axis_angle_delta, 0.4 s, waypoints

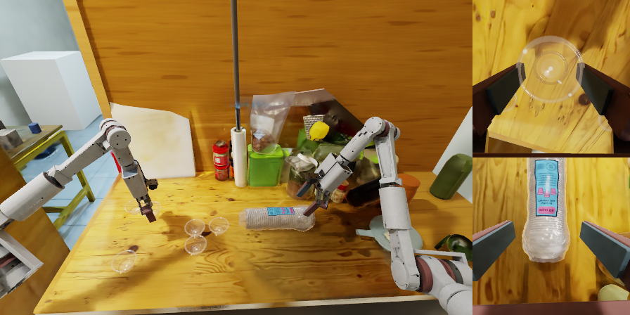R 631 -229 89, 0 46 -89, 100 2 1, 77. L 638 268 61, 5 -10 -99, -91 -40 0, 63. Base. Camera 109 0 623, 83 -2 -55, -3 -100 0

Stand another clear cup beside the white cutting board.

right position: 0.0 0.0 0.0; gripper: 7.8
left position: 5.4 3.5 -0.6; rotation: 0.01 0.04 1.00 20.0; gripper: 6.2
base: 0.0 0.0 0.0
